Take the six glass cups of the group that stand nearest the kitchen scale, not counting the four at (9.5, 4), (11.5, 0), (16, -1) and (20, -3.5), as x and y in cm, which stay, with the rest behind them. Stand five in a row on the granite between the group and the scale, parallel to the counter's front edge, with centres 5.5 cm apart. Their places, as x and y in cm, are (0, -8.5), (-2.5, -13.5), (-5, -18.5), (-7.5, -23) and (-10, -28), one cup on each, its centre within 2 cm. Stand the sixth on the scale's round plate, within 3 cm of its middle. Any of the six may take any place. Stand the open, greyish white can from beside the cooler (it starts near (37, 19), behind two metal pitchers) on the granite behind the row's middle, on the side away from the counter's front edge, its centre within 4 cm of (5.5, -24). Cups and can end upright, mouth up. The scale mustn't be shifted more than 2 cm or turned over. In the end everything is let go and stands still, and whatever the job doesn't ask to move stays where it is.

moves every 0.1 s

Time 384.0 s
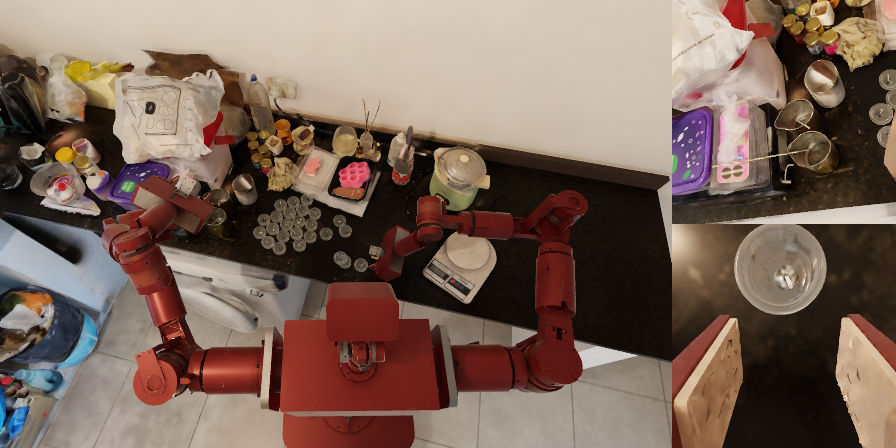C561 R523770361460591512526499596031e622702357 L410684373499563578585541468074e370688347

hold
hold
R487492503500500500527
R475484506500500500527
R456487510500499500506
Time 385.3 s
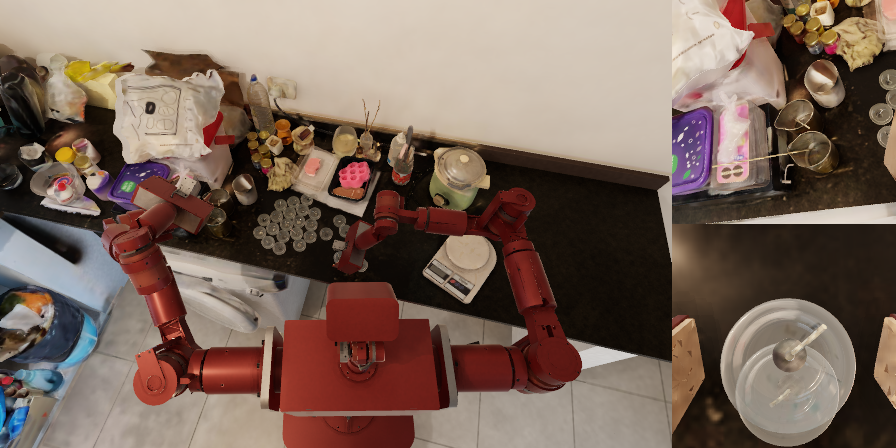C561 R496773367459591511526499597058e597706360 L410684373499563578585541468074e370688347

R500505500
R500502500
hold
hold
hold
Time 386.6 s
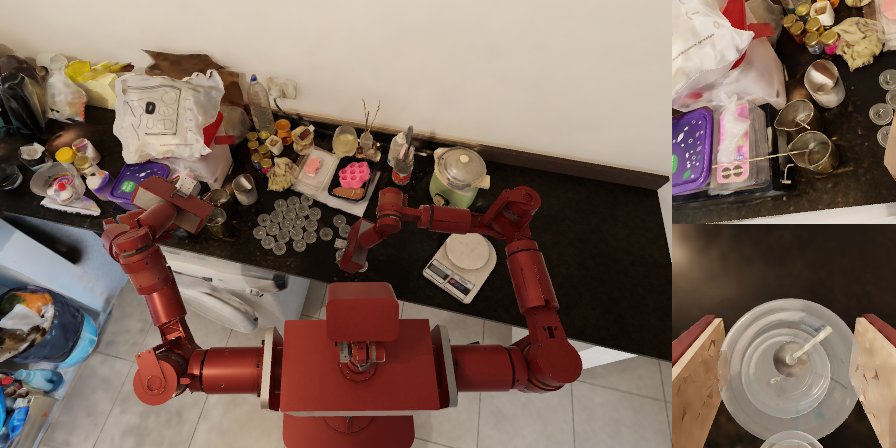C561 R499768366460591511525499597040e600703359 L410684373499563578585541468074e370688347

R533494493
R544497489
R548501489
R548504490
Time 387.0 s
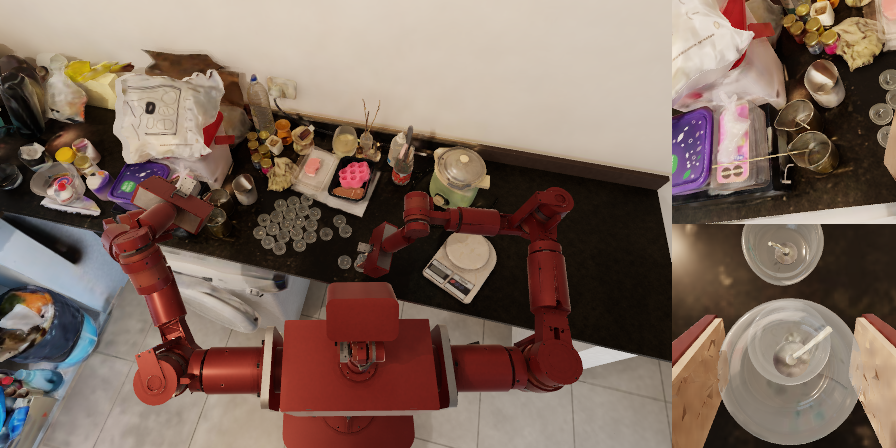C561 R517767362459591511525499597040e616702358 L410684373499563578585541468074e370688347

R537513492
R526521494
R512522497
R503521500
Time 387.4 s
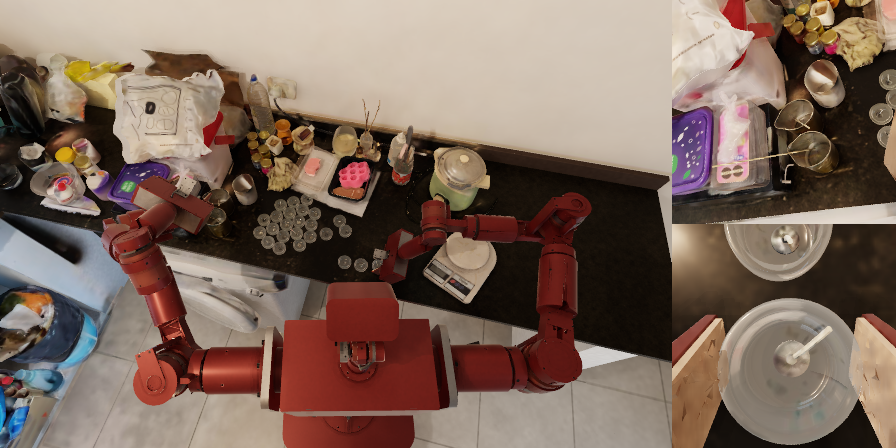C561 R526774360459591512526499597040e627704356 L410684373499563578585541468074e370688347

R500515499
R500510499
R499504500
hold
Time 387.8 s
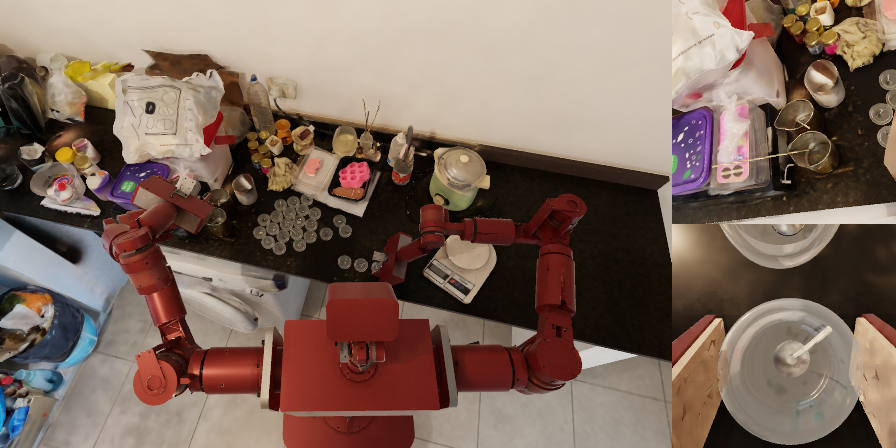C561 R526778360459591512526499597040e626707356 L410684373499563578585541468074e370688347

hold
hold
R500500499500501501516
R500500500500501501516
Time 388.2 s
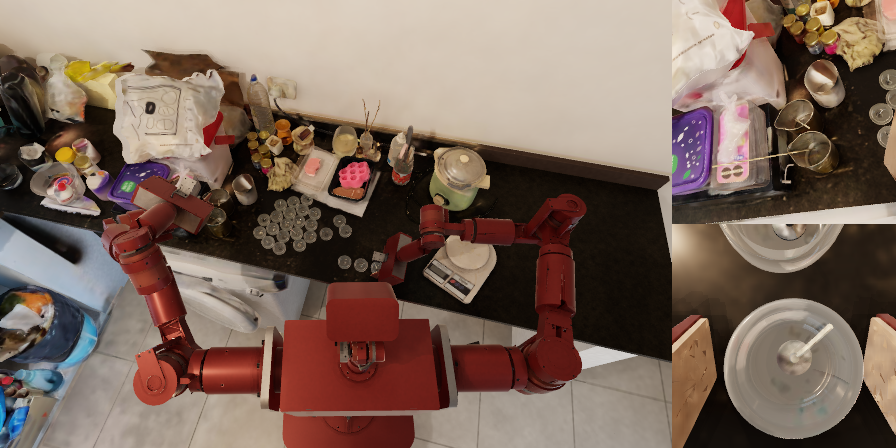C561 R525778360459590512526499597052e626707356 L410684373499563578585541468074e370688347

R500496500500500500506
R500491500
R500485500
R500479500
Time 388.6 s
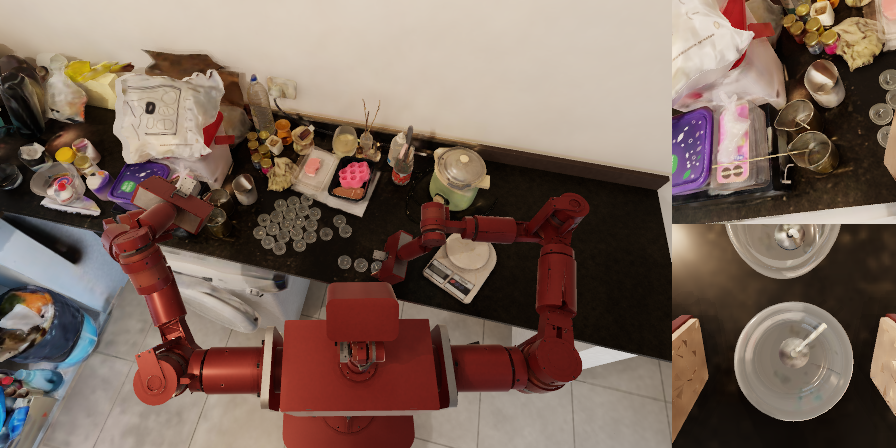C561 R526774360459591511526500596055e625705356 L410684373499563578585541468074e370688347

R491479507
R481481515500499500500
R465488526500498500500
R454493535500497501500
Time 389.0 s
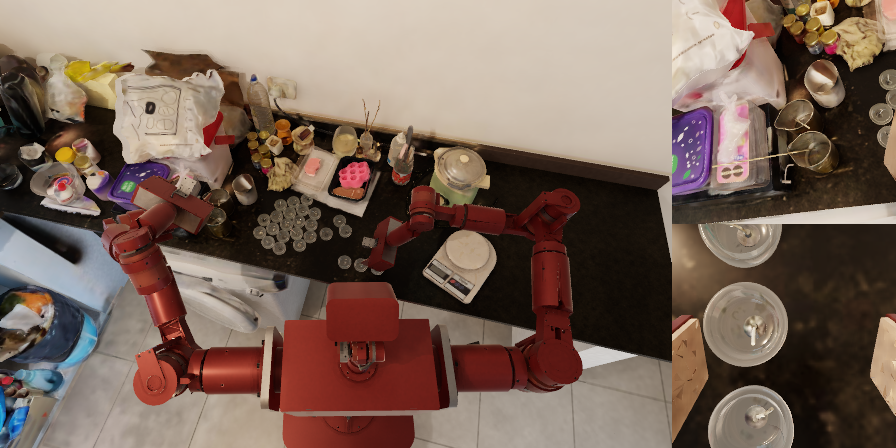C561 R515767369459591511524499597055e616702358 L410684373499563578585541468074e370688347

R450496537
R449498537499498500500
R449500536499497500500
R449501536500498501500
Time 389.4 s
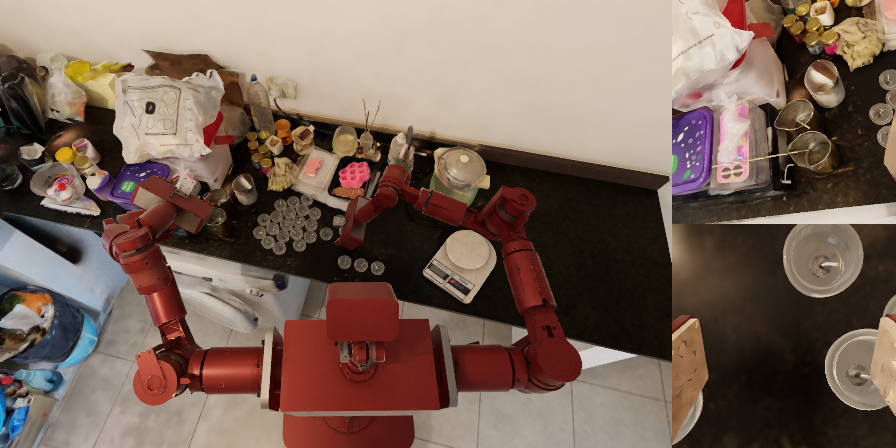C561 R494767385458591509519499598055e593705359 L410684373499563578585541468074e370688347

R461503527500498500500
R473505518
R486503508
R496500501
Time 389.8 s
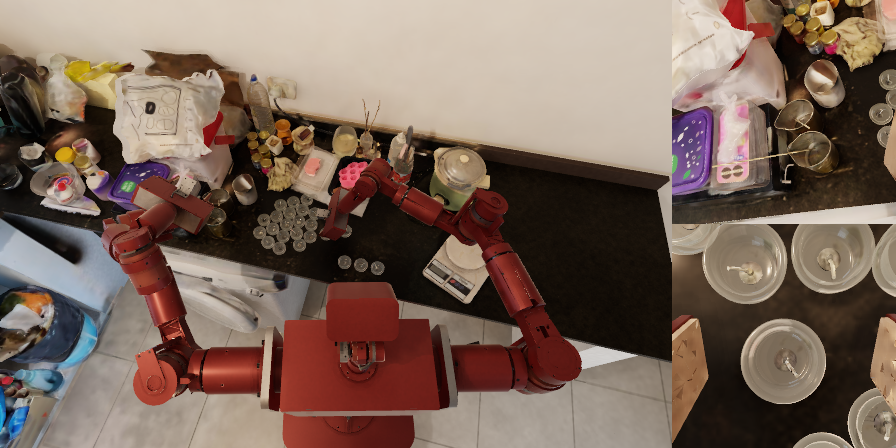C561 R484768391459591508517499599055e579707357 L410684373499563578585541468074e370688347

hold
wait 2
R500507499
R500513498
R500518498
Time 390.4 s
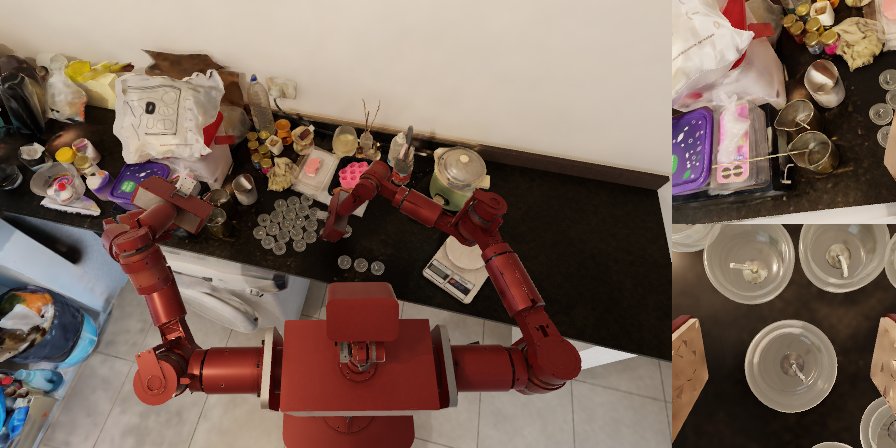C561 R483771390458591508517500598055e579708357 L410684373499563578585541468074e370688347

R500521499
R500519500
R500516500
R500510500
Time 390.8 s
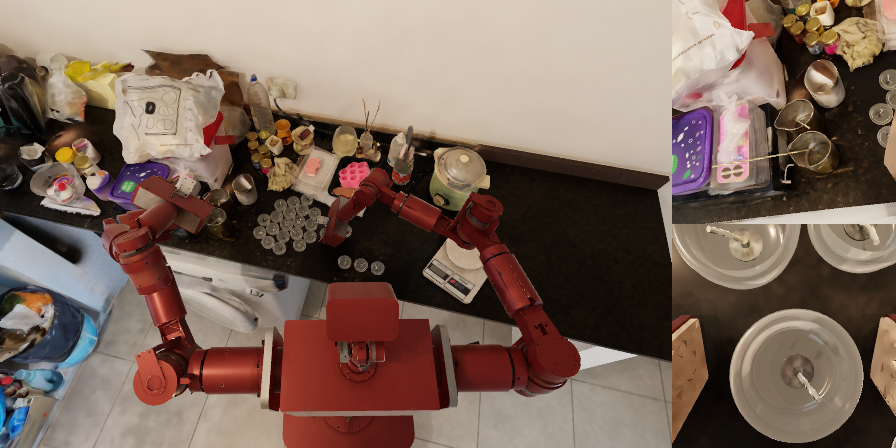C561 R483778390458591508518500598055e579712357 L410684373499563578585541468074e370688347

R500505500
R500502500
hold
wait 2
R501501501500500501475
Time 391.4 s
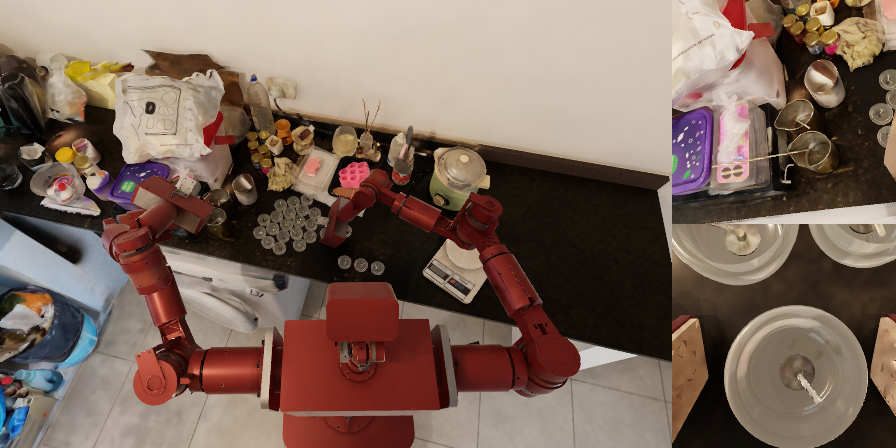C561 R483779390458590508518500598047e580713357 L410684373499563578585541468074e370688347

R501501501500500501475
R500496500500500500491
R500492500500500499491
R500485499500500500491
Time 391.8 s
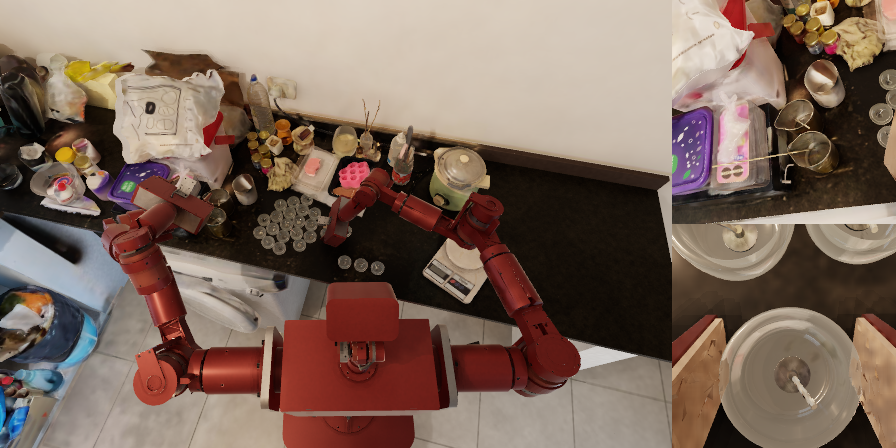C561 R484777391458591508518500598040e581712357 L410684373499563578585541468074e370688347

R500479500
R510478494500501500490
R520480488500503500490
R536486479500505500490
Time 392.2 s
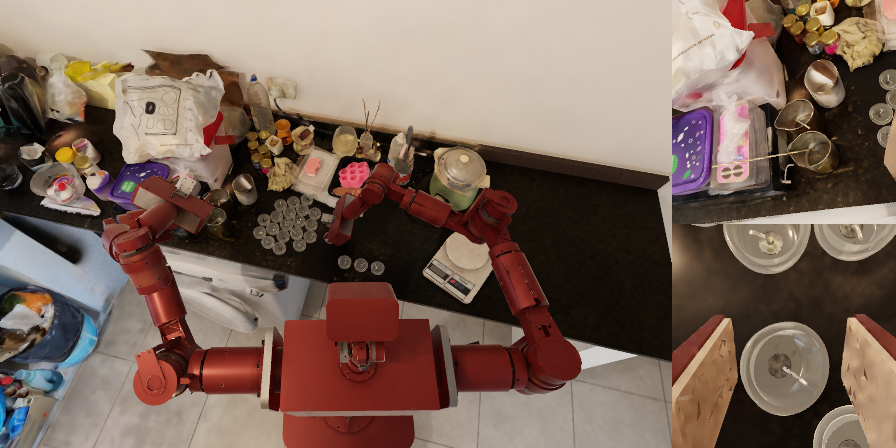C561 R489769386458590509521500598033e588707358 L410684373499563578585541468074e370688347

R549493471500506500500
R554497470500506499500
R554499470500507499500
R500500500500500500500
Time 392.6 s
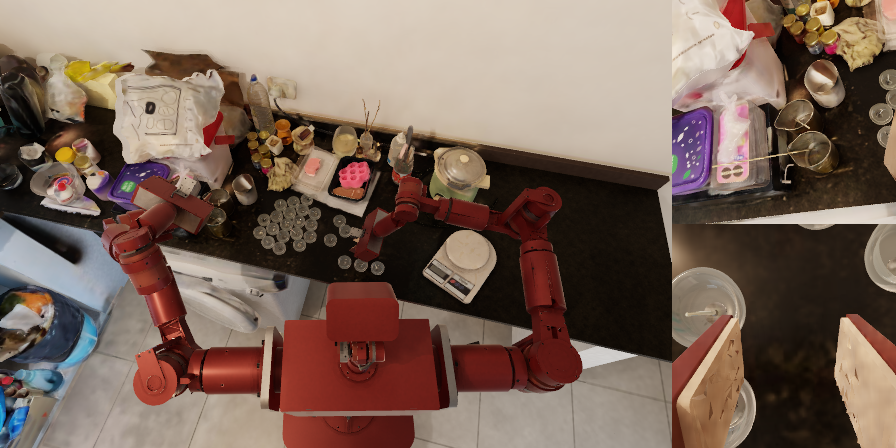C561 R508767376460591512529500596030e609703359 L410684373499563578585541468074e370688347

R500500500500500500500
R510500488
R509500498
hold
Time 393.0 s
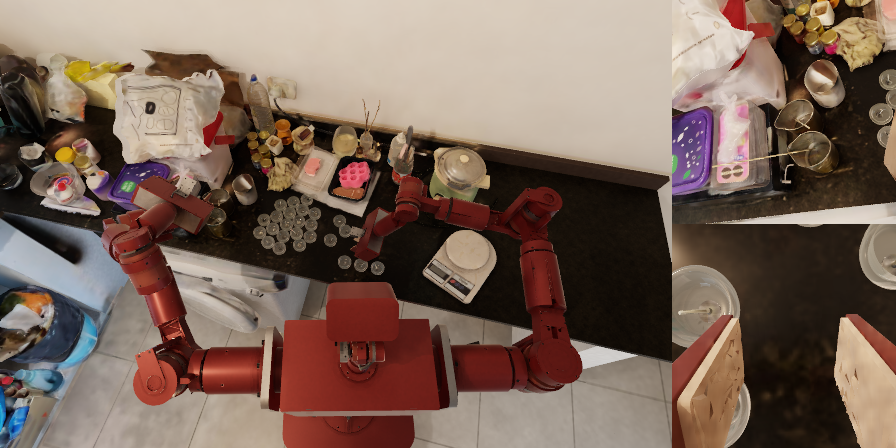C561 R509767375460591512530501595030e609703359 L410684373499563578585541468074e370688347

hold
hold
R490501505500496500528
R481501510500492500528
R465502516500486500506
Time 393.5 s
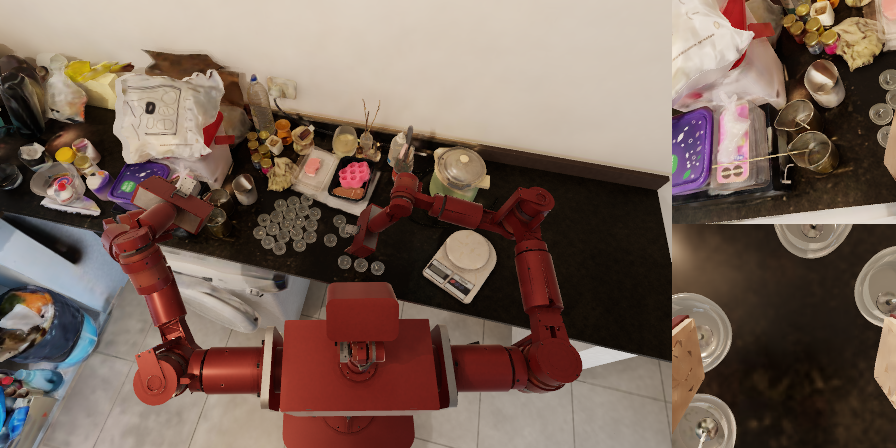C561 R503768378459591509521500598058e603705359 L410684373499563578585541468074e370688347

R452503522500481500500
R460510517500485500500
R472516511499490500500
R486518505499495500500
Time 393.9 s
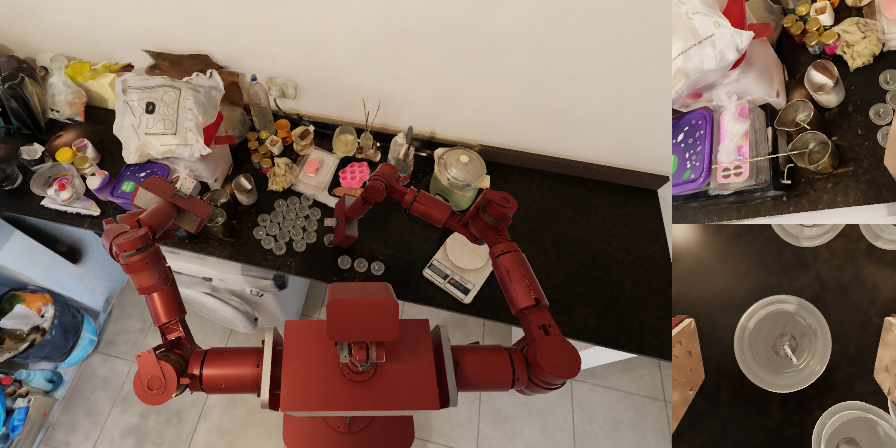C561 R489772385458591501501500600058e586710358 L410684373499563578585541468074e370688347

R495519499
R500517500
R500514500
R500508500
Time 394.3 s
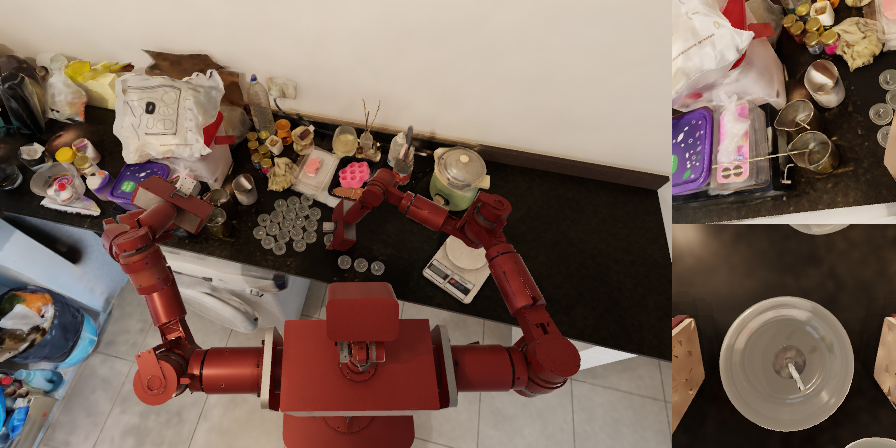C561 R488778385458591500500500600058e585714358 L410684373499563578585541468074e370688347

R500505500
R500502500
hold
hold
hold
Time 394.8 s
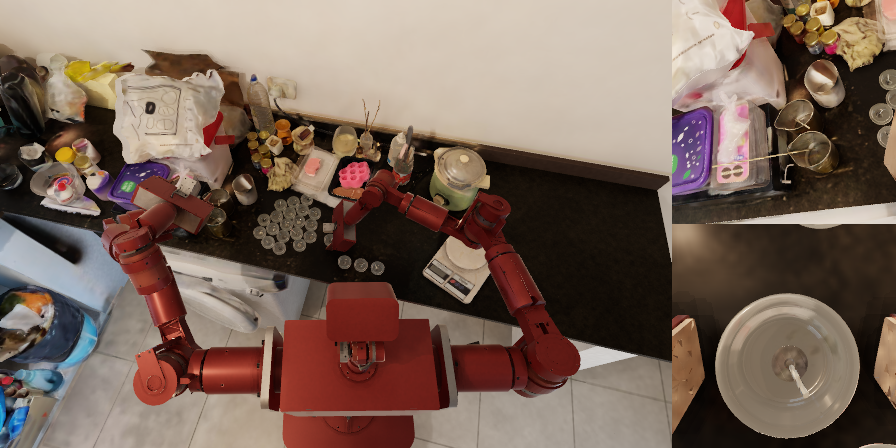C561 R488779385458591500500500600058e585714358 L410684373499563578585541468074e370688347

R500500500500500500473
R500500500500500500473
R500496500500500500491
R500492500500500500491
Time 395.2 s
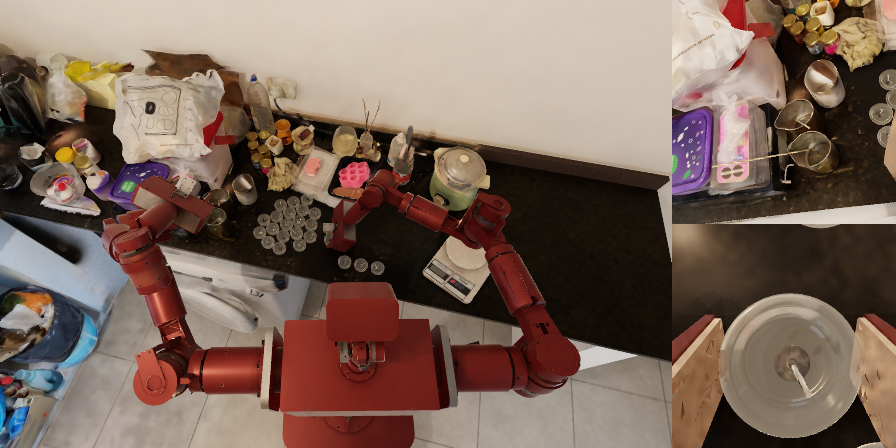C561 R488779385458591500500500600040e585714358 L410684373499563578585541468074e370688347

R500486499500500500491
R500480500
R509478495501502500490
R519479490500505500490
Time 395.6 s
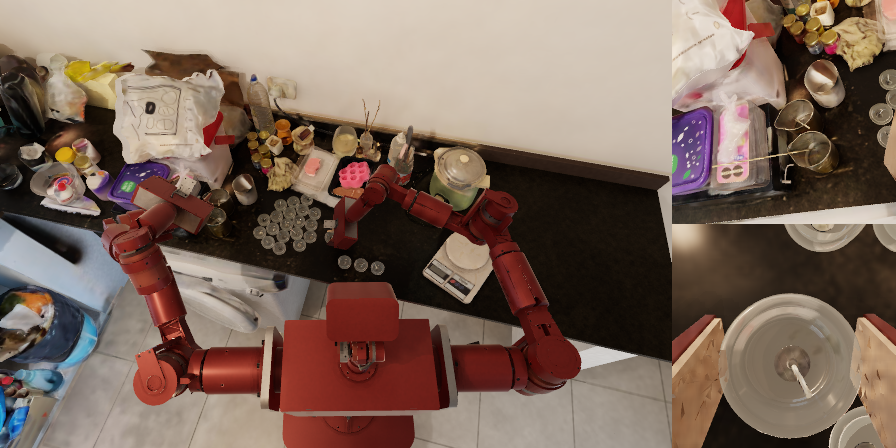C561 R490770383458591501503500600040e589709359 L410684373499563578585541468074e370688347

R534486483500508500490
R545492476501511500490
R551497474501511500490
R550498475500511500490
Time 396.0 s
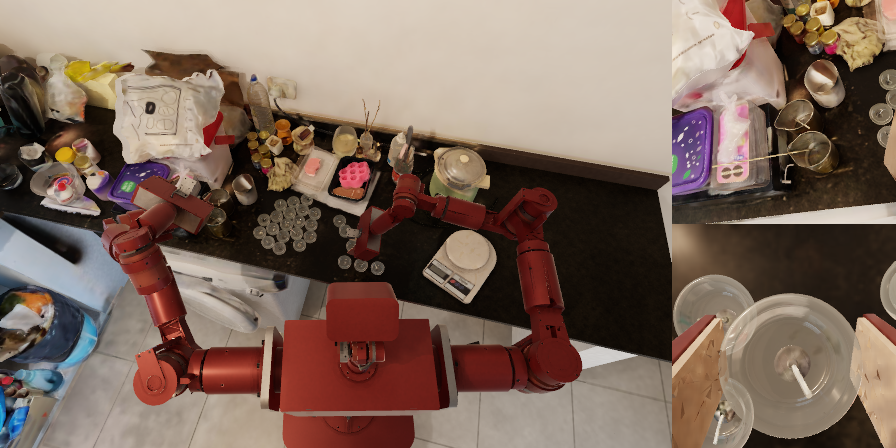C561 R509767372458591507519500598040e610704359 L410684373499563578585541468074e370688347

R550500475500511500490
R550501474501511500490
R549503474501512500490
R549504475501512500490
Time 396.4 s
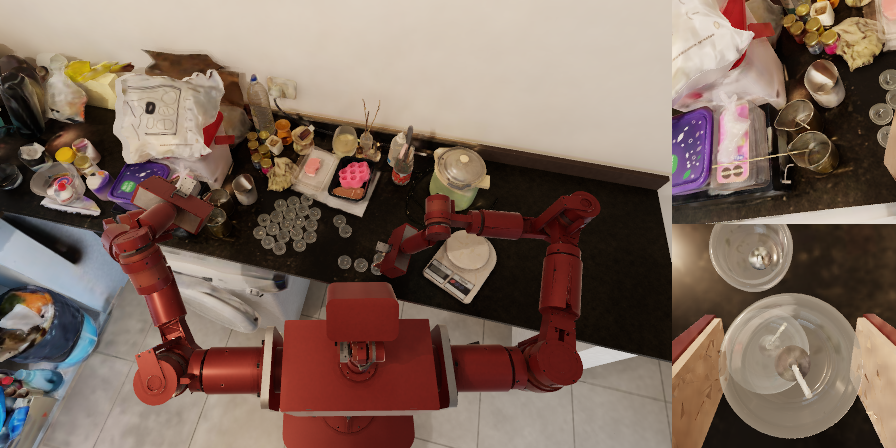C561 R530768361460590515536500593040e629700355 L410684373499563578585541468074e370688347

R538513481500508500490
R526521487500505499490
R513522493500503500490
R503521498
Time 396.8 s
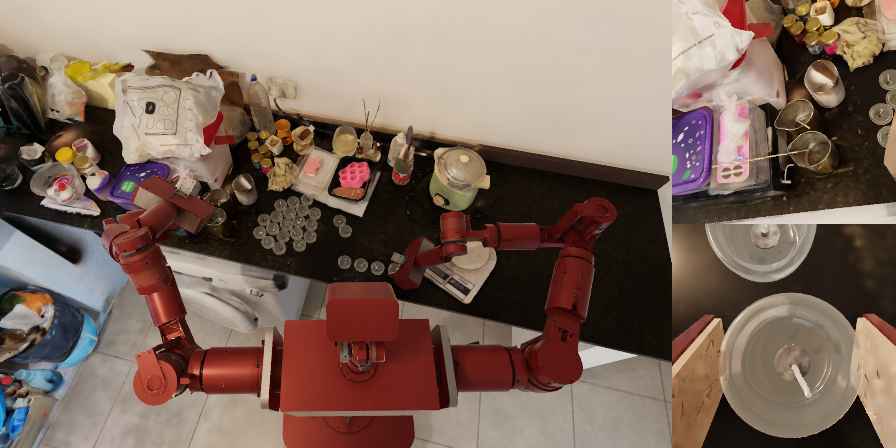C561 R539776357461590519542499591040e638701351 L410684373499563578585541468074e370688347

R500515499e498502501
R500509499e497496501
R500504501
hold
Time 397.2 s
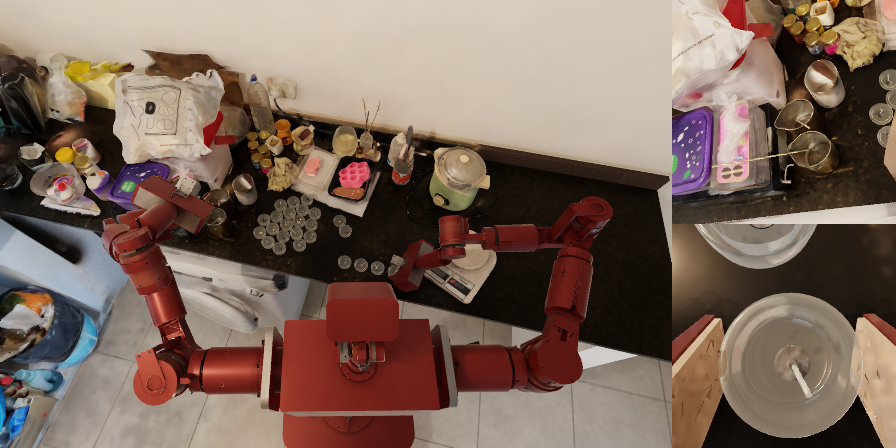C561 R539779357461590519542500591040e638702351 L410684373499563578585541468074e370688347

hold
hold
R500500500500500499518
R500500499500500499518
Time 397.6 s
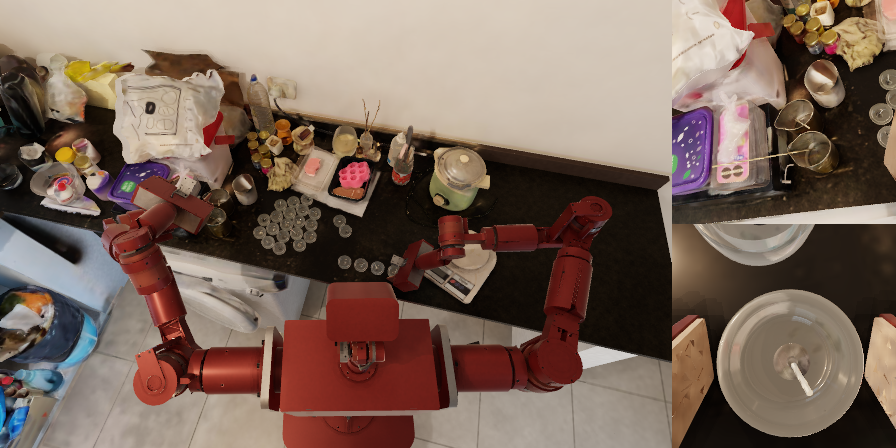C561 R539779357462590519542500591054e637701351 L410684373499563578585541468074e370688347

R500495499500500500506
R500491500
R500484500
R500479500e500478497
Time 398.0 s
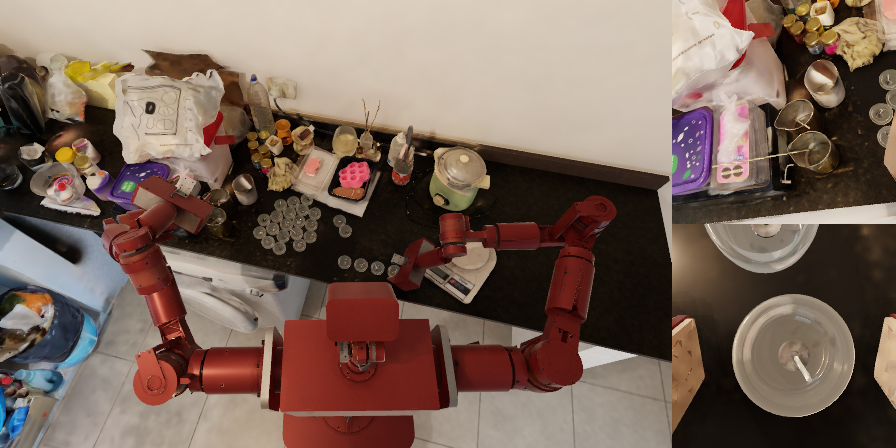C561 R539775357462591518543500590058e637699351 L410684373499563578585541468074e370688347

R492479509500502500500e491477501
R484480518500505500500
R472486531500508500500
R462492541500510500500
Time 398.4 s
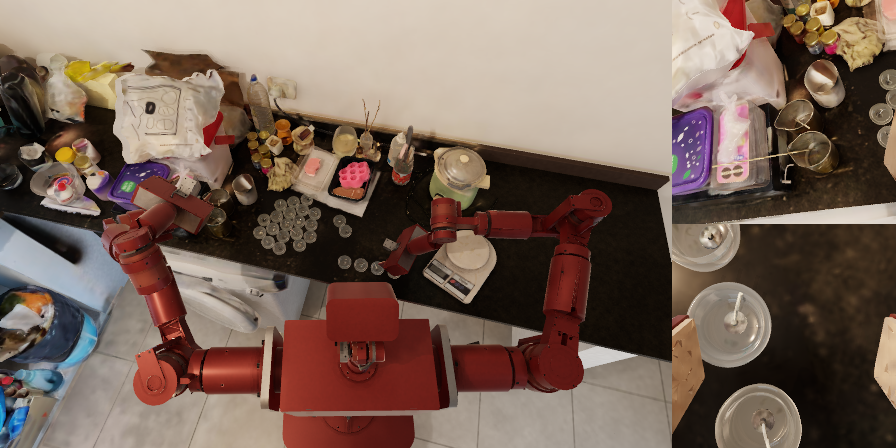C561 R531768367463590522551500586058e628693354 L410684373499563578585541468074e370688347

R458496543500511499500
R458498542500512499500
R458499542500511500500
R458500542500511500500
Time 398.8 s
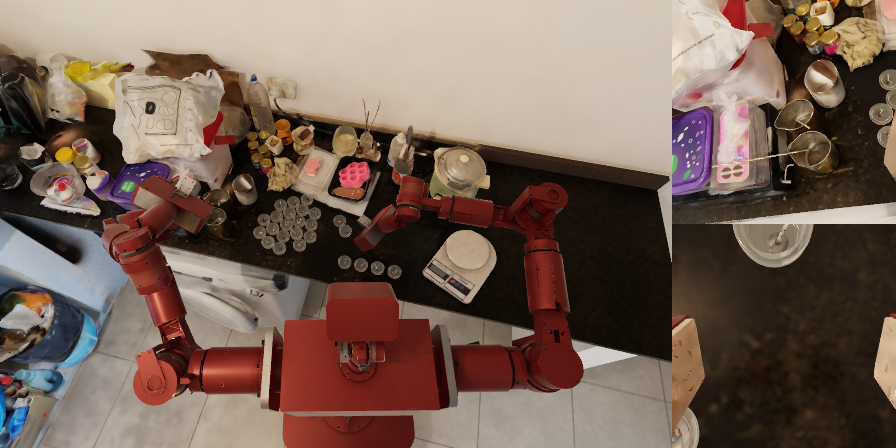C561 R513767386468591528566500575058e607695358 L410684373499563578585541468074e370688347

R458503542500512500500
R458504542500511500500
R467511531500508500500
R476517520500506500500
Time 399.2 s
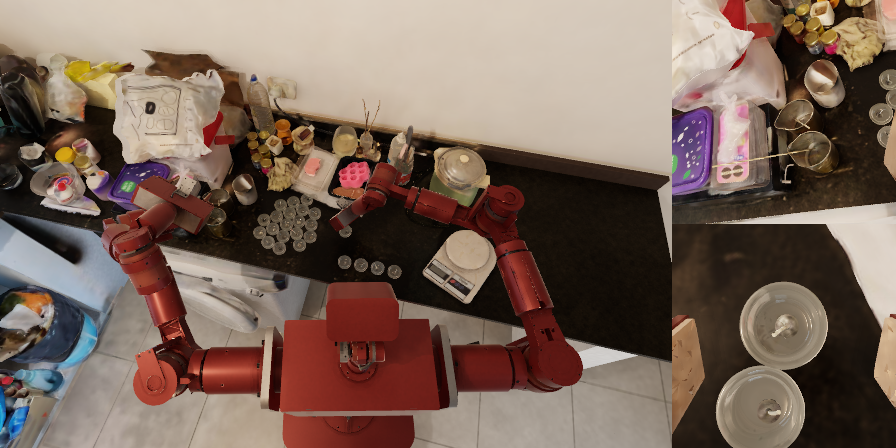C561 R498770402472590533576500565058e588700358 L410684373499563578585541468074e370688347

R488519509
R496520500
R499517499
R500513499
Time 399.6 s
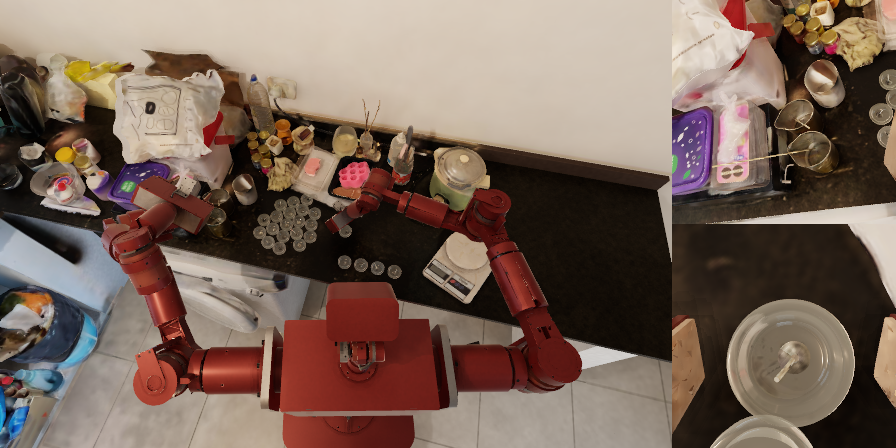C561 R496777404473590533577500564058e584704358 L410684373499563578585541468074e370688347

R500508499
R499504499
hold
Re499505500
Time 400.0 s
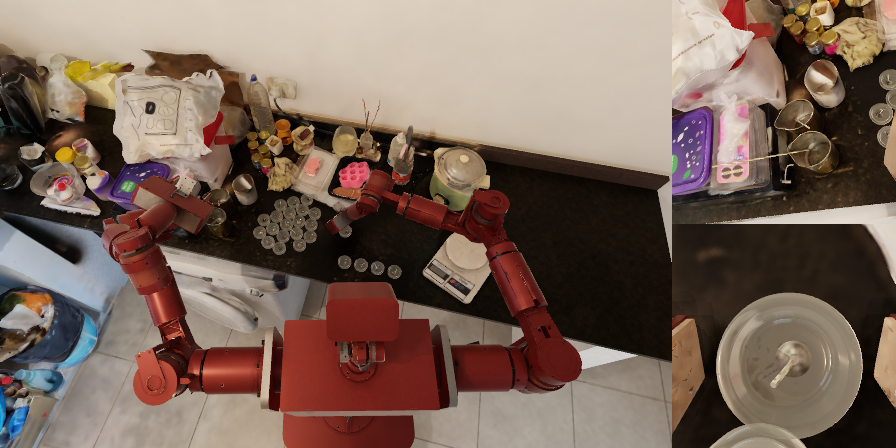C561 R496779404473590533577500564058e584705358 L410684373499563578585541468074e370688347

Re499505500
hold
hold
hold
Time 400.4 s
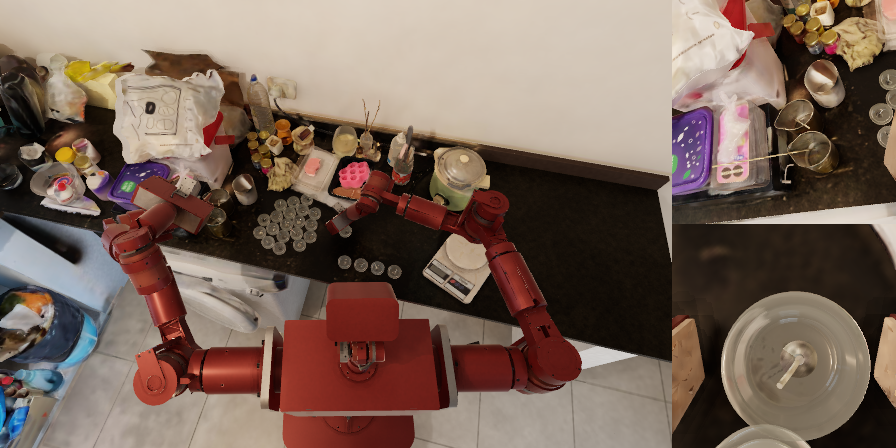C561 R496780403473590533577500564058e583707358 L410684373499563578585541468074e370688347

R500500500500500500473
R500500500500500500473
R500496500500500500490
R500492500500500500490
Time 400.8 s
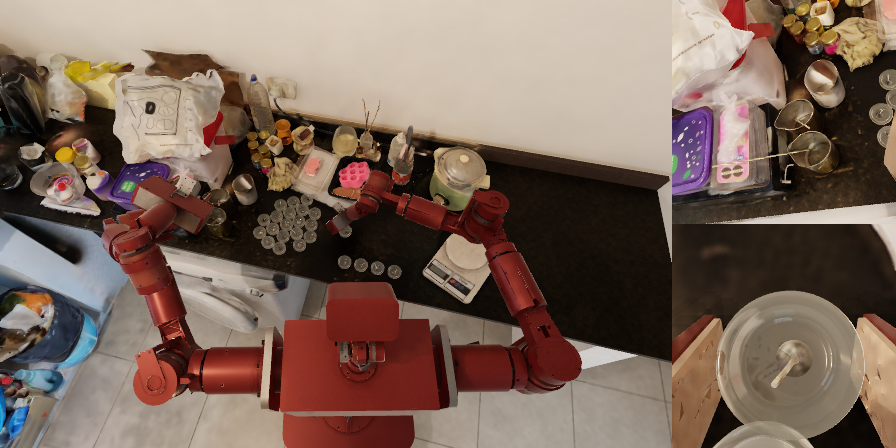C561 R496779403473591533577500564041e583707358 L410684373499563578585541468074e370688347

R500486500500500500490
R500479500
R506478495500499500490
R512479489500498500490
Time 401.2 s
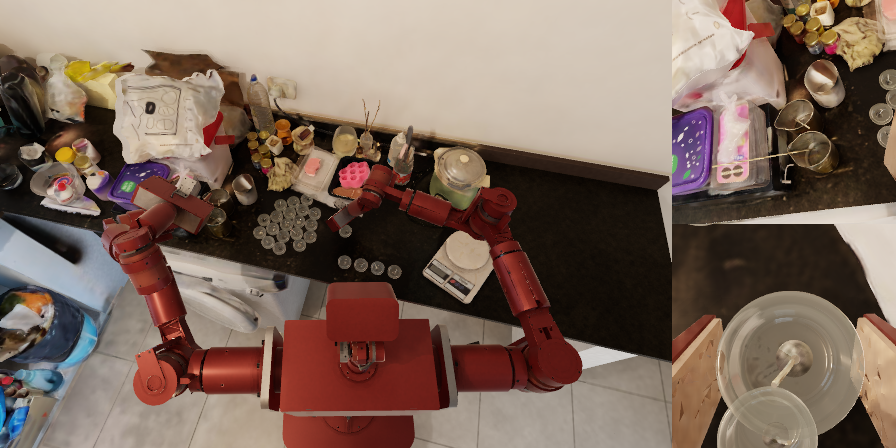C561 R498771401473591533576500565041e587702358 L410684373499563578585541468074e370688347

R523486482500496500490
R530492475500495500490
R538496469500494500490
R542498465500493500490e551497498
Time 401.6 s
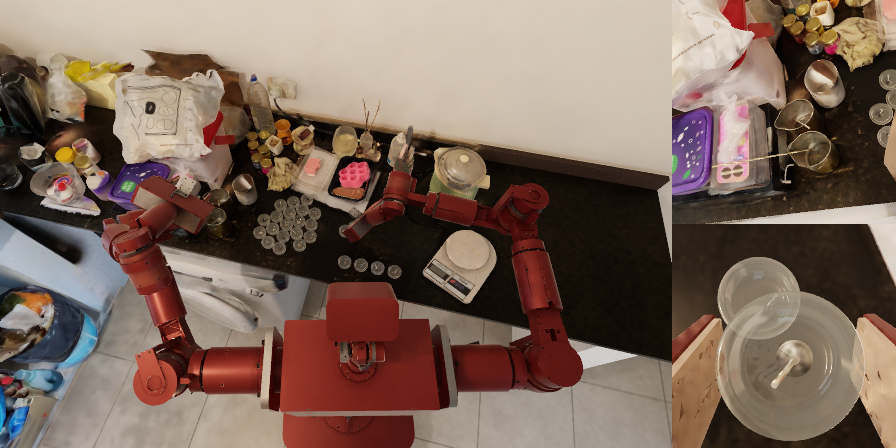C561 R511767389470591530570500571041e604697359 L410684373499563578585541468074e370688347

R544499464500493500490e551498495
R544499464500493500490
R544499464500493500490
R544500464500493500490
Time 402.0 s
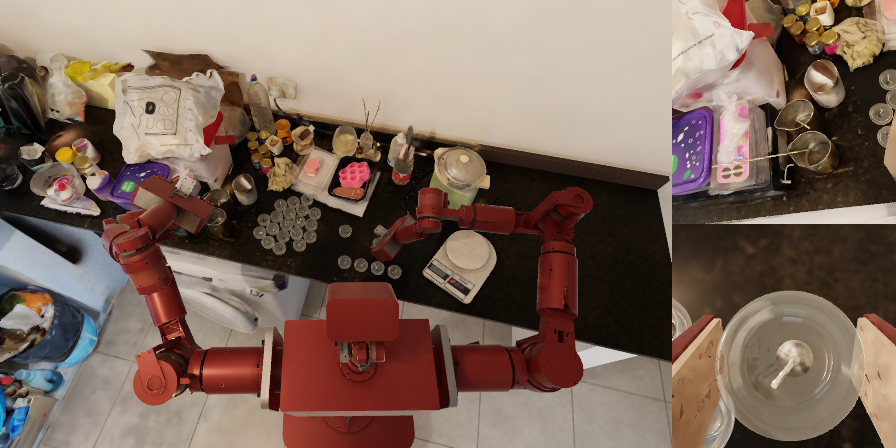C561 R529767374467591526562500579041e625696355 L410684373499563578585541468074e370688347

R543500464500493500490
R543500463500493500490
R539502467500493500490
R534505472500494500490
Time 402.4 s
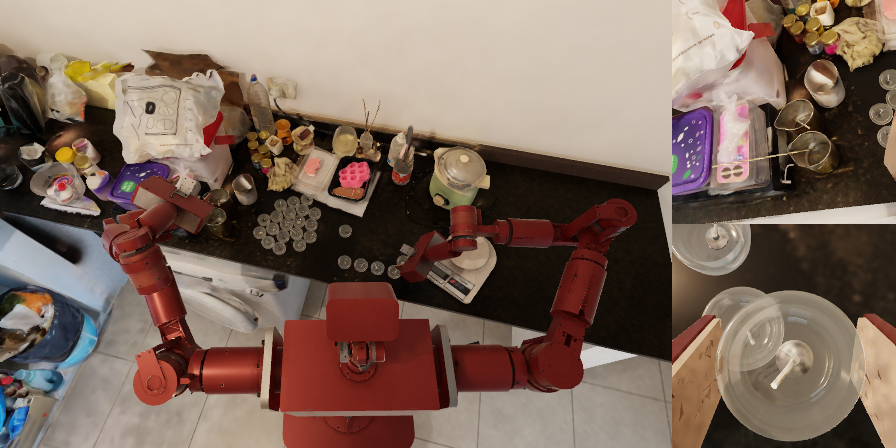C561 R547768359464591522553500585041e643694347 L410684373499563578585541468074e370688347

R525513480500497500490
R517520486500498500490e515500489
R508522493e505499496
R502521499
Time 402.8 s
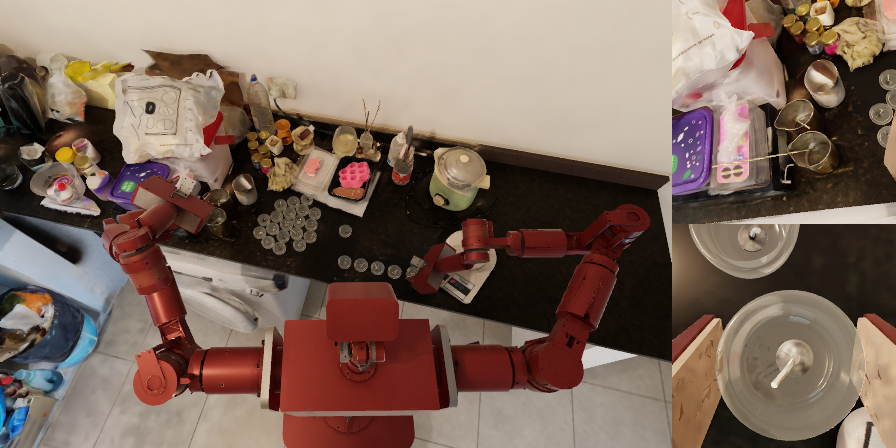C561 R553776354464591521550500586041e649695343 L410684373499563578585541468074e370688347

R500515501
R500509500
R500504500
Re498494501
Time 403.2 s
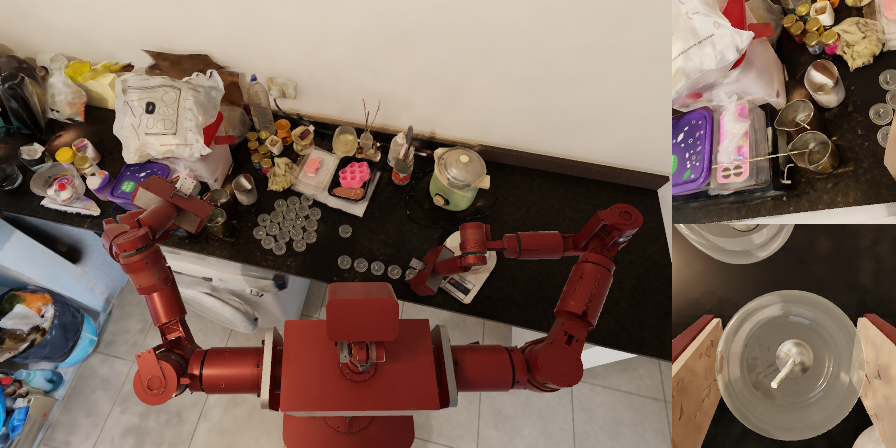C561 R553779354463591521550500586041e649697344 L410684373499563578585541468074e370688347

Re498493500
hold
hold
hold
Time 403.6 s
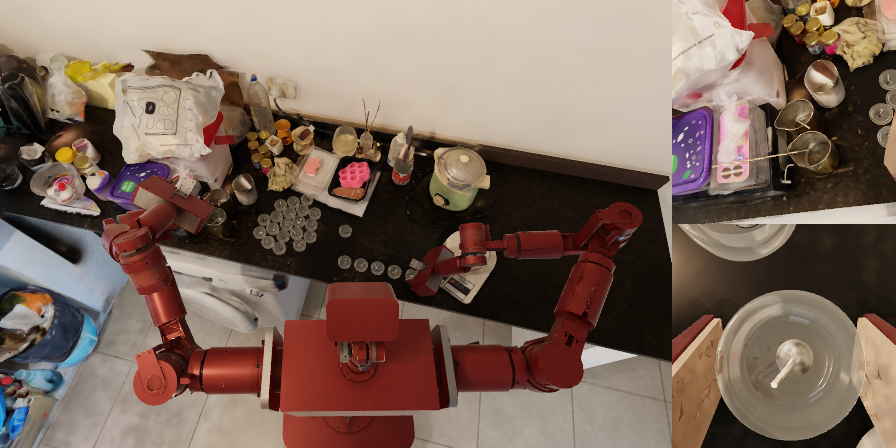C561 R553779354464591521550500587041e649695344 L410684373499563578585541468074e370688347

R500500500500500500517 L502505507499498499482
R500499500500500500517 L504510514499496498482
R500495501500500500506 L506519524498492496494e491510497
R500491501 L508525533496489494500e491512497
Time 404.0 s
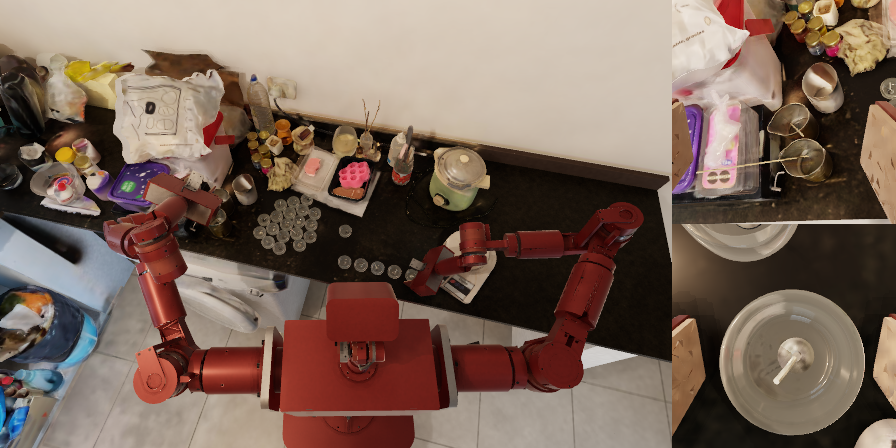C561 R553778354464591521550500586057e648694344 L412689381495565576590536475057e370692347

R500484500e498479497 L508532539495487493500
R500479500e499474495 L510538543495485492500
R491479508 L510542543495485492500
R481480515 L511543542495485492500
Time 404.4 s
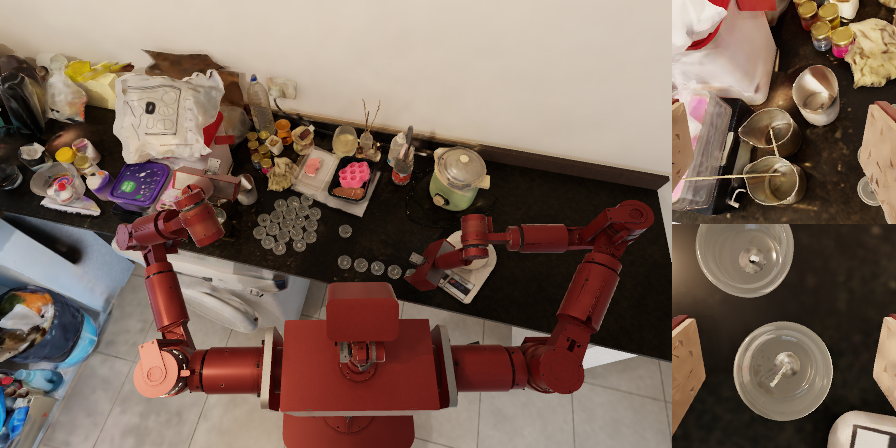C561 R551770356464591521551500586057e645687344 L415705399487571569597524494057e372701350

R466486526 L510544540495485492500
R454493535 L510545539495485493500
R450497536 L510546538495485493500
R450498536 L510547537495485492500
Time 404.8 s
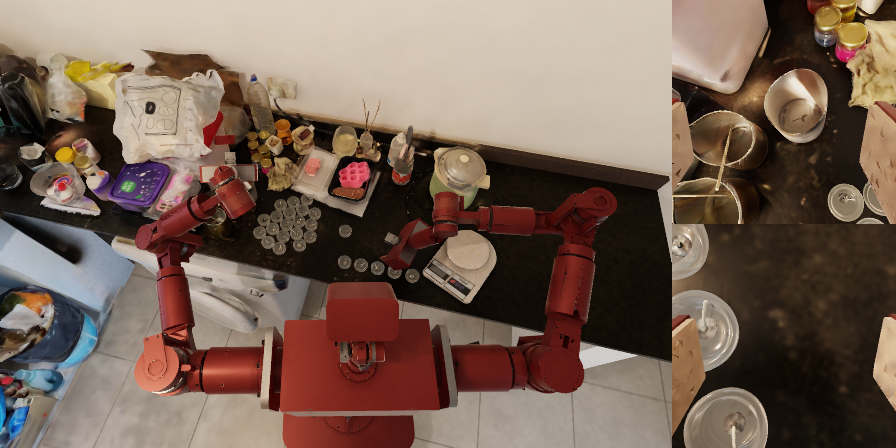C561 R532767371464591522551499586057e628688353 L419724416481577560598512515056e380710353

R450500536 L510548536495485492500
R450501535 L510548535495485492500
R450502535 L508543530496487493500
R450504536 L507539526497489494500
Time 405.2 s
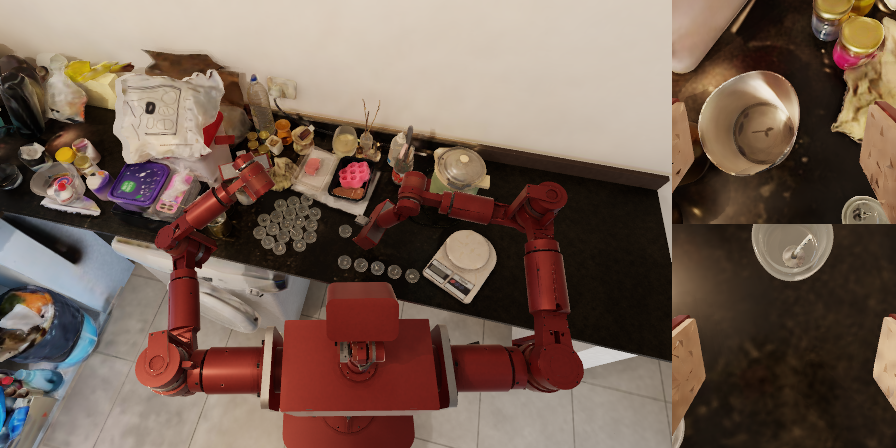C561 R511767387464591522551499586057e608694358 L423743430478583551593503535056e388717355

R461511527 L506529519497492496500
R473517517 L504520512498494497500
R487520508 L502509506499497498500
R496520501 L501503501
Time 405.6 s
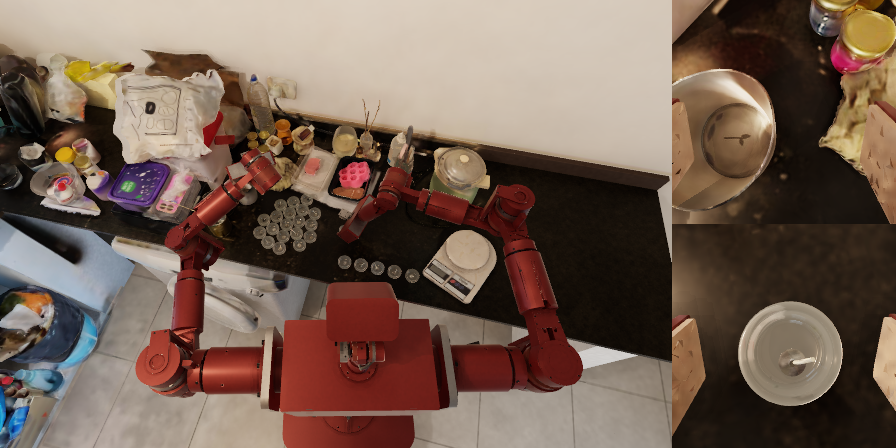C561 R501774393463591521550500586057e596700359 L424750434478585547591500542056e393719356

R499516499
R500513500
R500509500
R500505500
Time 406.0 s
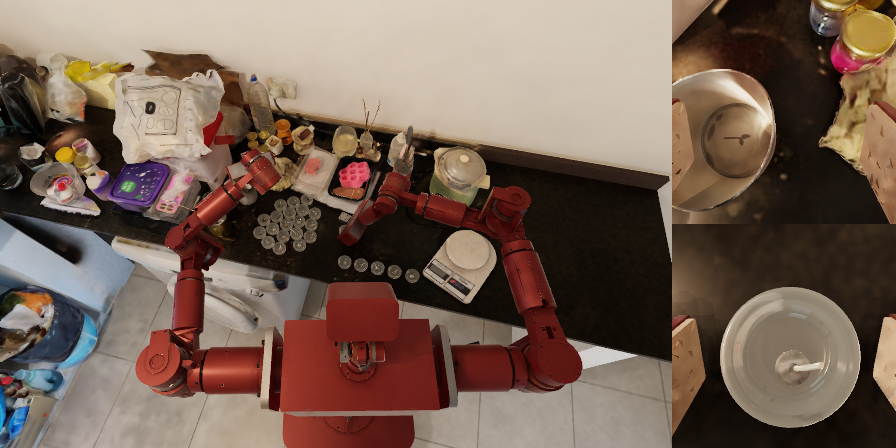C561 R501779393463591521550500586057e596703360 L424750434478585547591500542056e393719356

hold
hold
hold
hold
L498509503500500500479
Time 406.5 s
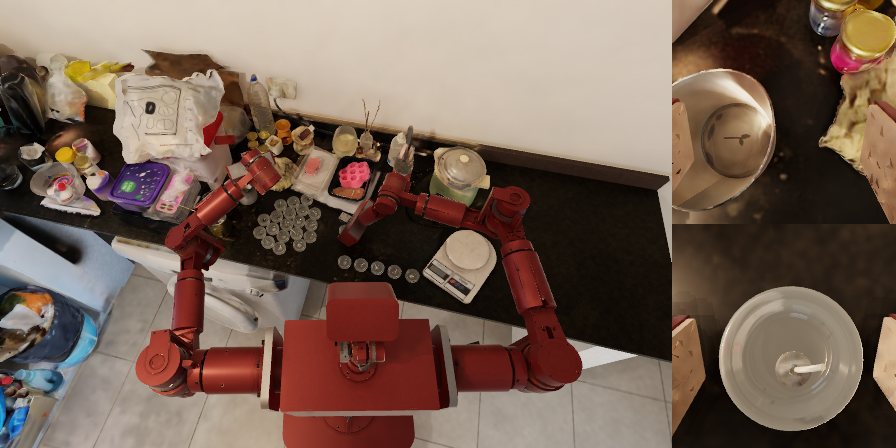C561 R501779393463591521550500586057e596703360 L424751434478585547591500542049e393719356

L496518506500500500479
L496520505500500500493
L497519504
L499517502
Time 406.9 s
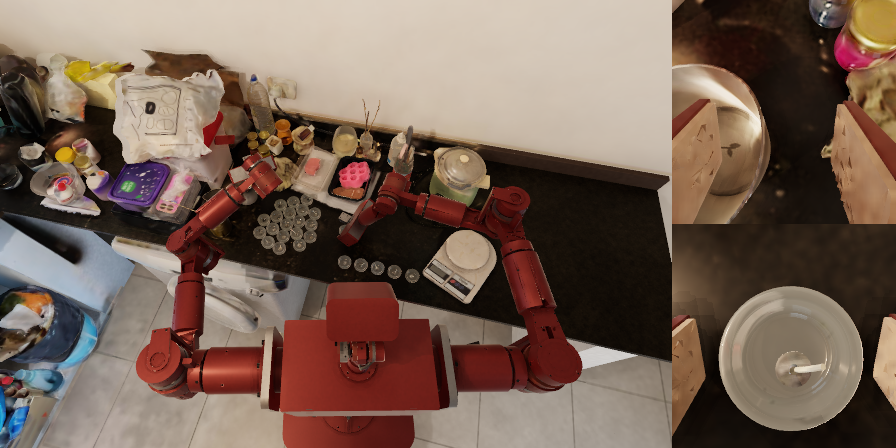C561 R501779393463591521550500586057e596703360 L423759436478585548591500542036e392723355

L500513500
L500510500
L499509500
L499509500
